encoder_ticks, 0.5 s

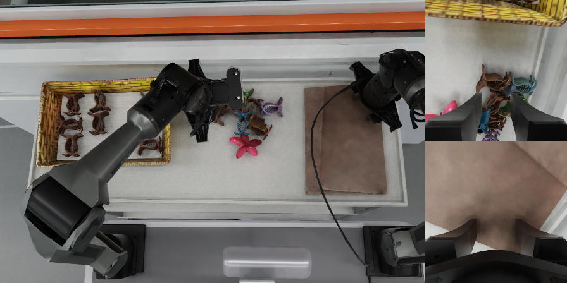R joints 5 103 -57 2 48 67, 310 -270 -59, 4 2 -100, 90 44 5, 51. L joints -36 99 -72 3 58 49, 298 86 25, 20 -8 -98, 98 7 19, 32. Camera 3 0 846, 25 8 -96, -2 -100 -9
2104,3220,1397,2068,2597,2809,51,1639,3170,1226,2080,2703,2601,32

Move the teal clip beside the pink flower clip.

2106,3219,1403,2059,2618,2804,50,1571,3252,1158,2085,2686,2745,32
